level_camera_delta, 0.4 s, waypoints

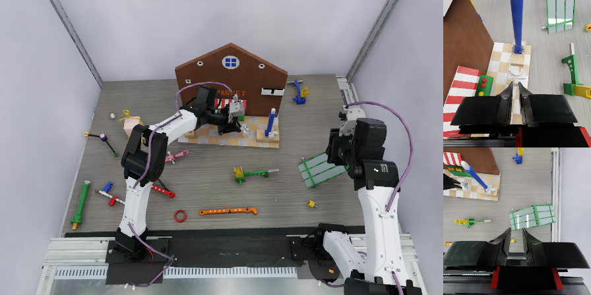R 322 731 409, 0 65 76, 100 -1 1, 26. L 48 881 593, 89 46 7, 6 4 -100, 10. Camera 966, -2 87 50, 100 2 0

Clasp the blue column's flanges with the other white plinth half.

R500500499500499499500 L533511508496514500490
